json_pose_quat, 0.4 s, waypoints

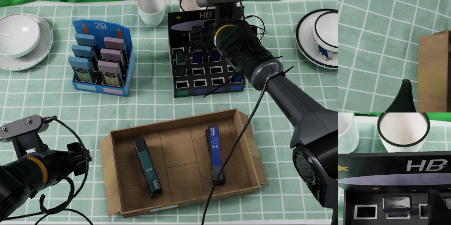R 527 -97 124, 67 8 -74, 11 -99 -1, 22. L 197 199 173, 44 -14 -89, 22 -94 25, 62. Camera 4 -2 851, 39 2 -92, 1 -100 -1
{"right": {"position": [0.527, -0.097, 0.124], "rotation": [0.024, -0.931, -0.052, -0.362], "gripper": 0.022}, "left": {"position": [0.197, 0.199, 0.173], "rotation": [0.102, 0.963, 0.134, 0.212], "gripper": 0.062}}

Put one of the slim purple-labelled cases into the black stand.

{"right": {"position": [0.527, -0.097, 0.123], "rotation": [0.024, -0.931, -0.053, -0.360], "gripper": 0.035}, "left": {"position": [0.199, 0.194, 0.173], "rotation": [0.105, 0.963, 0.135, 0.206], "gripper": 0.064}}
